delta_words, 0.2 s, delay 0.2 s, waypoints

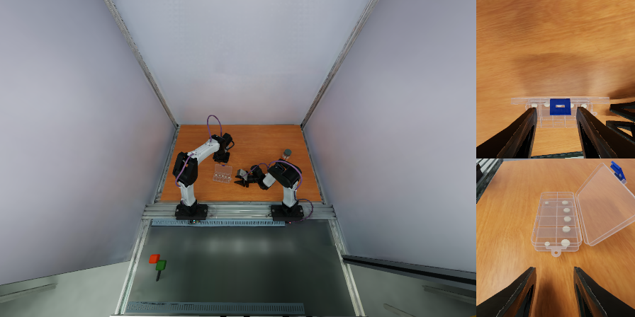R -14 942 374, -89 44 14, 16 2 99, 36. L -109 861 475, 1 100 2, 98 -1 -18, 39. Camera 967, 0 86 50, 100 0 0

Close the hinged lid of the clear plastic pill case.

R left 18 down 4 away 6 cw 1 tipleft 1 L right 12 down 22 away 22 tipnear 2 tipleft 1 open 1
